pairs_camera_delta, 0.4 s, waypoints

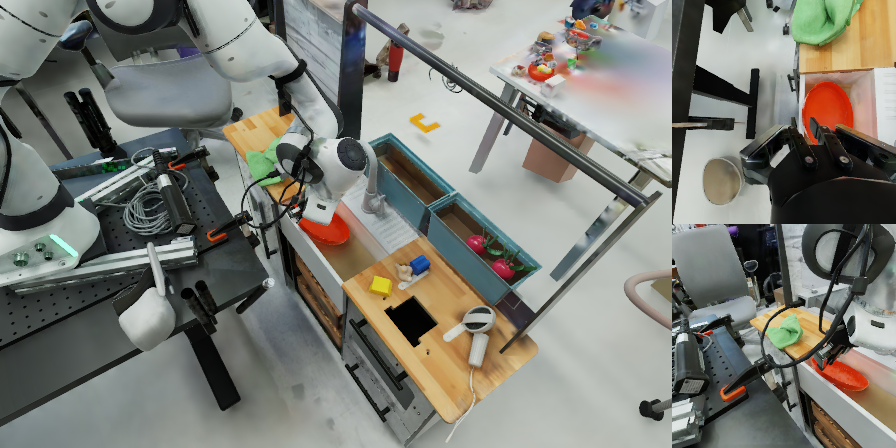R -91 -21 1095, -36 34 87, 80 -37 47, 26. Camera 927, 1 -60 -80

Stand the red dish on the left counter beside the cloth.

position x=+10 y=+0 z=+5 rotation rx=+0.6 ry=+1.8 rz=+0.8 grip=-1
